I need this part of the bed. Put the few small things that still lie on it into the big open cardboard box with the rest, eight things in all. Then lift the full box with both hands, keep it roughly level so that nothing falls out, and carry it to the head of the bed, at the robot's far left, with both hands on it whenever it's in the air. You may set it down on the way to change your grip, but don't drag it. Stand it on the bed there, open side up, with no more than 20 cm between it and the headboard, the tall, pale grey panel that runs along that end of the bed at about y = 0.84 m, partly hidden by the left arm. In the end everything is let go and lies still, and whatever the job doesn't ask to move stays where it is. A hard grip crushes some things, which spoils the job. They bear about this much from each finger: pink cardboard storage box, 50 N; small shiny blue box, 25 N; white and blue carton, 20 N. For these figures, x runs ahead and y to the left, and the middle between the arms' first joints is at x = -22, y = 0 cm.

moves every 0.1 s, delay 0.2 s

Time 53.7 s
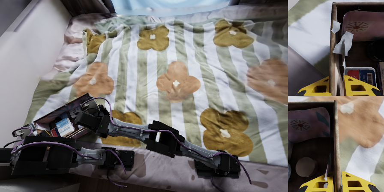C565 R417669318455552572586502552004 L350669283460564566586501552008

R506517500497500499500 L503496503503503504500
R507516498497501498500 L502497504504504503500
R507515498497501498500 L502497504504504503500
R507515498497501498500 L502497504504504503500
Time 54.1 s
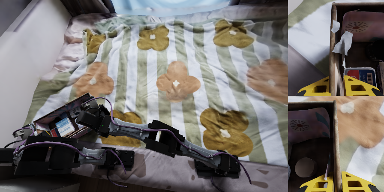C565 R417670318454552572585504552004 L350668282458563565585502553008

R507515498497501498500 L502497504504504503500
R507514498497501498500 L502497504503504503500
R506513498497501498500 L501498504503504502500
R505512499498501497500 L501498503502503501500
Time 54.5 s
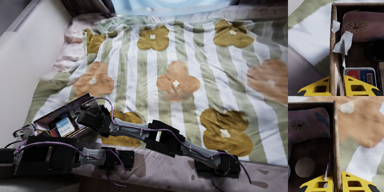C565 R417670318454552572585505552004 L350668283458562566585503552008

R504510499498500497500 L500499502
R504509499499500497500
R504509499499500497500 L500499502
R503507499500500497500 L500499502
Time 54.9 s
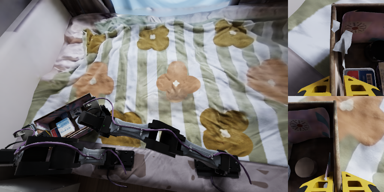C565 R417671318454552571586506551004 L350668283458561567586504550008

R503506499500500496500
R502505500500500497500
R502504500
R502504500
R502504500
R501504500
R501504500
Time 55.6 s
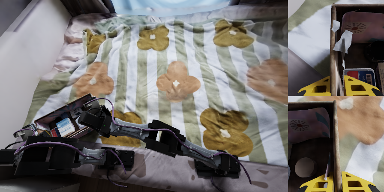C565 R418672318454553571586507551004 L350668283458560568587504550008

R501504500
R501504500
R501504500
R502503500
R501503500 L499499501
R501503500500500498540 L499499501500500500540
R501503500500500498540 L499499501500500500540
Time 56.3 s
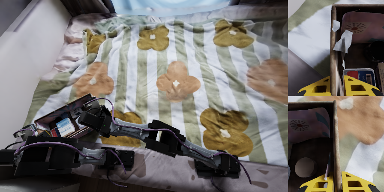C565 R418672318454553571586507551004 L350668283459560568587503550008

R497498501500500502531 L498498501500499501526
R492495501500500506508 L498498500
R491495501500500507500 L498497500
R490494500500500508500 L498497499
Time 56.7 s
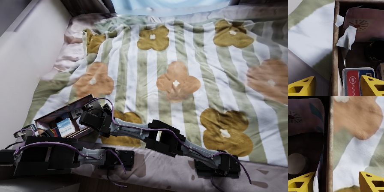C565 R421674318459557571586499551047 L351668283460561568587502549048

R491495500500500508500 L498497499
R491494500500500508500 L498498499
R492483501500500507500 L498485500
R492471501500500507500 L499473500
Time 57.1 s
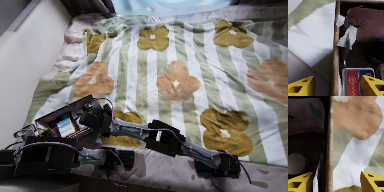C565 R421674318459557571586498551049 L351668283460561568587501550049

R495451502500500507500 L500454500
R497432503500500507500 L501437500499500503500
R513421509500500508500 L505432499
R529416514500500509500 L511437498
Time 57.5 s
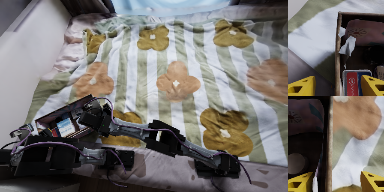C565 R421673318460558571586497551049 L350662283459560568586502550049

R543421518500500509500 L517454497500500497500
R546418522501500511500 L518465496500500496500
R539420523503501513500 L516479498500501496500
R529425521505501515500 L512486498
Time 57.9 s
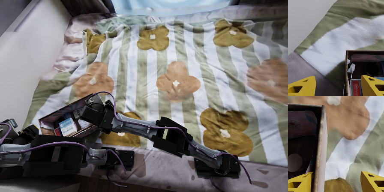C565 R430665319462562568585495552050 L350644283456559568586505550049

R514436513505500515500 L509490499
R502447505504499514500 L507491499
R494453500503498514500 L505489499
R494454500503499514500 L504489499499501503500
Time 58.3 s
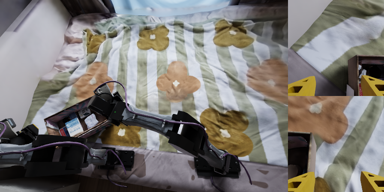C565 R441656325463562570586495550050 L352642282459561568586501551049

R494454500503499514500 L503489500499501503500
R495454500504499514500 L502491500500501503500
R495455501504499513500 L501495500
R497459501503500512500
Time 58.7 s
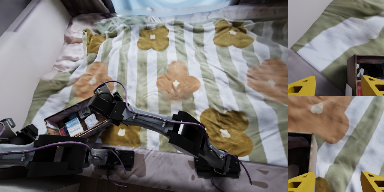C565 R440656325462562569586496551050 L353640282459560568586502551049

R498472501502500508500
R499488501501500504500
hold
R500506501
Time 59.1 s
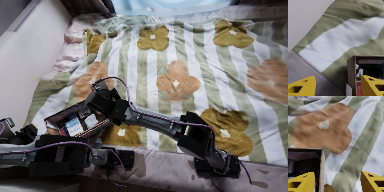C565 R439644325455554571586504552050 L353639282458560568587503550049

R501507501
R501506501
R501506501
R501506501
R501506501
R501506500
R501506500
R500506500
R500505500
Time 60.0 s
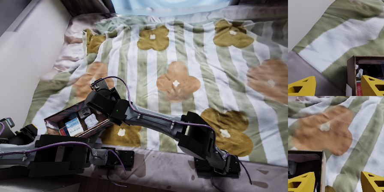C565 R439643325454554571586505552050 L353639282458560569587503550049

R500504500
R500504500
R500504500
R500504500
R500503500
R500503500
R500503500
R500503500
R500503500
R500503500
R494512496 L505510501
R488522492499500499500 L511519502499500500500
R481532487498500500508 L518530503498500501508
R476536484498501501508 L521532504497500502508
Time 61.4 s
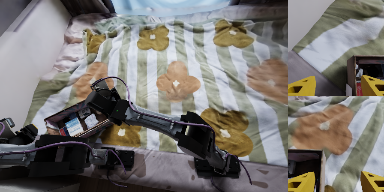C565 R439645325455554571586504552050 L354640282459560569587502550049

R475529482499500503507 L517525503496500505507
R476518483500501505500 L511520503496499506500
R482500490502502507500 L504512502496499506500
R487488497502502508500 L500506501496499505500
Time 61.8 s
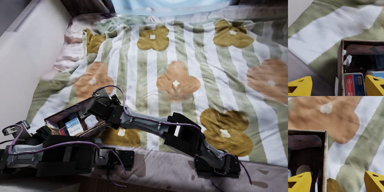C565 R434661321457560567585502552059 L361651283461561569587500550059

R491481500503502507500 L496501499497498504500
R492481501503502506500 L497500499497498503500
R493482500503502506500 L499501499497499502500
R493482500503502506500 L500502499497498502500
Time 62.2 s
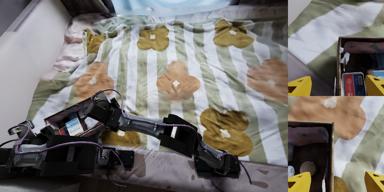C565 R432664320456560567585503553059 L362653283459561568587502549059

R493482500503502505500 L500502500498499502500
R494485500503501504500
R496490499502501503500
R499497499
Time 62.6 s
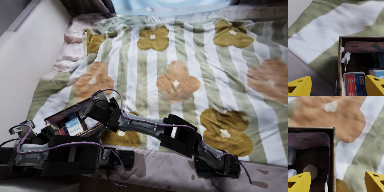C565 R431661320455558568586505551059 L362653283458561567587505550059

hold
hold
hold
hold
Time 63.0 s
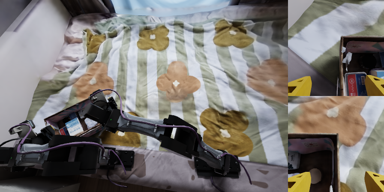C565 R430659320455556570586506551059 L362653283457561566586506550059

R501512500 L501511501
R500523499 L501521502
R500533499 L501529503
R502544498 L498528502
R502547497499500497500 L494525500
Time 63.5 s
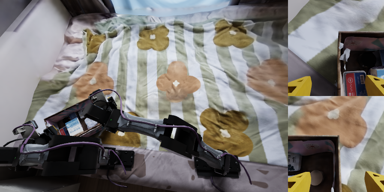C565 R430659320454554570586508551059 L363657283458562567586505550059

R502545497499500497500 L492523499
R501536497 L493520499
R501529498 L493516499
R502522498 L495511499
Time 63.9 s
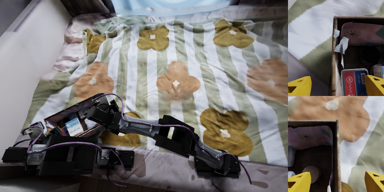C565 R430668320454555570586507551059 L363664284458561567586505550059

R504520498 L495508499
R505520498499500496494 L497506499500499499494
R506521498499499496494 L498506499500499498494
R506521498499499496488 L499507499500500497488
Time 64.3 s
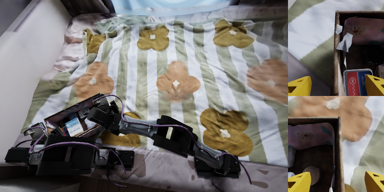C565 R429670320453554570586509551059 L362666284456560567586507550058

R506521497499499495488 L499507499500500497488
R505517498499499496488 L499506499499500498488
R502511499499499497488 L499502499499500499488
R501505499499500499488 L499499499500500500488
